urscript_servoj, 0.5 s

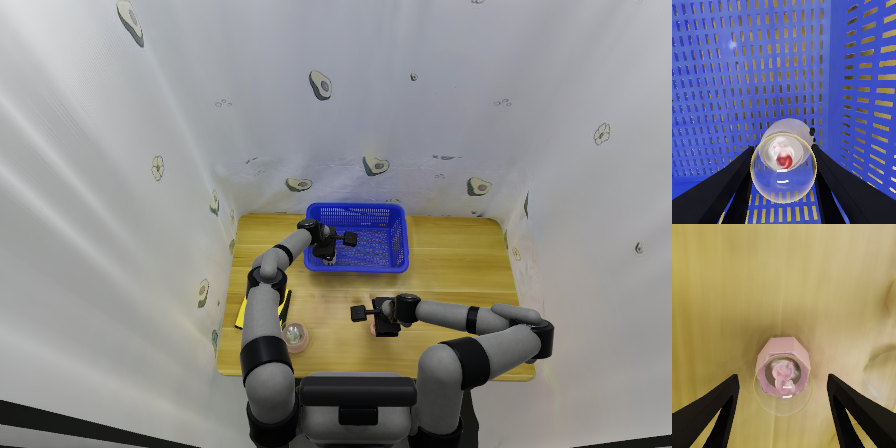R joints -49 55 -83 -126 5 51 -36, 290 -89 52, -1 19 -98, 100 7 0, 67. L joints -65 7 -84 -41 18 12 -54, 536 67 46, -2 -20 -98, -100 8 0, 43. Camera -114 26 1293, 52 1 -85, 1 -100 -1
servoj([-0.8587, 0.9588, -1.4513, -2.2059, 0.0957, 0.8845, -0.6223]) # right
rq_move(65) # right
servoj([-1.1313, 0.1296, -1.4657, -0.7218, 0.3128, 0.2129, -0.9470]) # left
rq_move(135) # left

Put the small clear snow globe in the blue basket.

servoj([-0.8403, 0.9418, -1.4529, -2.1879, 0.0848, 0.8813, -0.6129]) # right
rq_move(71) # right
rq_move(252) # left
